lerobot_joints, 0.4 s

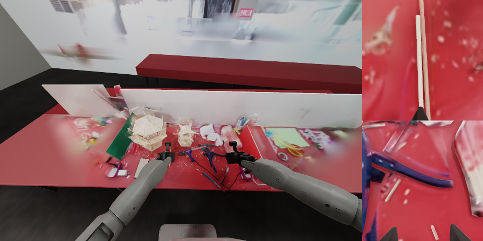R joints -24 -58 62 101 -83 -23 -35, 532 -277 141, 56 7 -83, 12 -99 0, 38. L joints 8 25 -35 -86 59 41 -38, 564 153 67, 50 -3 -87, -3 -100 2, 0. Torso joints -133. Base. Camera 158 61 904, 68 0 -73, 0 -100 0
{"right_j1.pos": -24.0, "right_j2.pos": -58.5, "right_j3.pos": 62.0, "right_j4.pos": 100.7, "right_j5.pos": -83.2, "right_j6.pos": -23.3, "right_j7.pos": -34.8, "right_grip.pos": 43, "left_j1.pos": 8.4, "left_j2.pos": 25.0, "left_j3.pos": -35.0, "left_j4.pos": -86.3, "left_j5.pos": 59.1, "left_j6.pos": 41.4, "left_j7.pos": -37.9, "left_grip.pos": 0, "t1.pos": -132.5, "forward.pos": 0.0, "left.pos": 0.0, "turn_left.pos": 0.0}

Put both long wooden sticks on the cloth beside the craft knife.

{"right_j1.pos": -24.0, "right_j2.pos": -58.5, "right_j3.pos": 62.0, "right_j4.pos": 100.7, "right_j5.pos": -83.2, "right_j6.pos": -23.3, "right_j7.pos": -34.8, "right_grip.pos": 44, "left_j1.pos": 8.8, "left_j2.pos": 25.0, "left_j3.pos": -34.9, "left_j4.pos": -85.8, "left_j5.pos": 59.0, "left_j6.pos": 41.2, "left_j7.pos": -38.0, "left_grip.pos": 18, "t1.pos": -132.5, "forward.pos": 0.0, "left.pos": 0.0, "turn_left.pos": 0.0}
